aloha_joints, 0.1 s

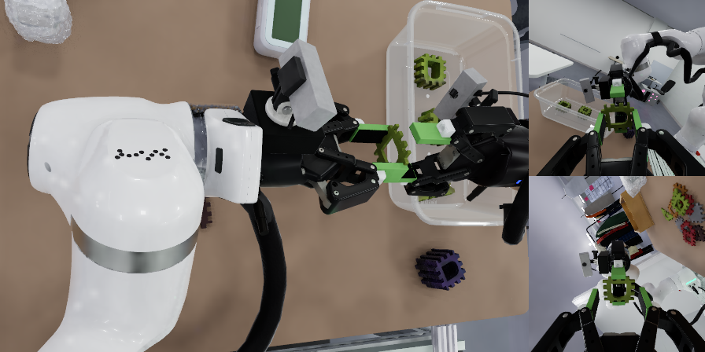R joints 116 -21 -111 -127 79 106 -13, 514 -135 245, -1 100 0, -50 -1 -86, 67. L joints 7 22 -40 -113 -103 122 110, 515 -114 244, 0 -100 0, -86 0 51, 47. Camera 446 214 721, 8 -36 -93, -2 -93 36
[0.120, 0.383, -0.701, -1.978, -1.795, 2.131, 1.923, 0.53, 2.019, -0.361, -1.931, -2.225, 1.376, 1.842, -0.224, 0.76]

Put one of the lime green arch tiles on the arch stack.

[0.120, 0.383, -0.701, -1.978, -1.795, 2.130, 1.924, 0.08, 2.022, -0.360, -1.924, -2.227, 1.385, 1.852, -0.227, 0.76]
